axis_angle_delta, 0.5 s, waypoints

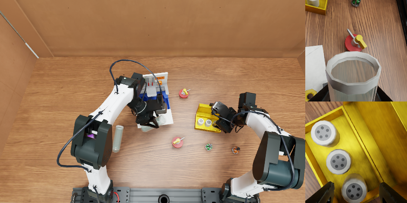R 328 -255 55, 28 33 -90, 79 -61 3, 50. L 282 39 154, -30 -62 -73, -95 11 29, 39. Camera -18 47 923, 46 1 -89, 1 -100 -1

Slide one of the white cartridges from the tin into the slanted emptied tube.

right position: -0.2 0.0 -1.3; rotation: 0.04 0.95 -0.32 2.1; gripper: 4.9
left position: 0.0 0.0 0.0; rotation: 0.94 -0.31 -0.13 0.1; gripper: 2.9
